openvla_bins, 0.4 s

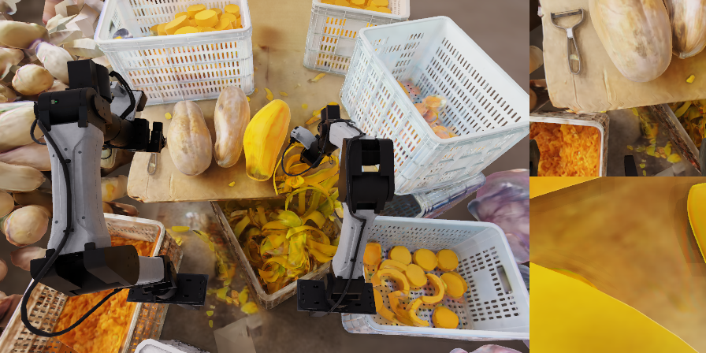R 134 -60 990, -38 26 89, 56 -70 45, 7. L -293 -83 675, 3 8 100, 100 5 -3, 98. Camera 1214, 1 -51 -86

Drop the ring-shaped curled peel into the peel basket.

136 109 89 127 129 127 3 128 128 128 128 128 128 255
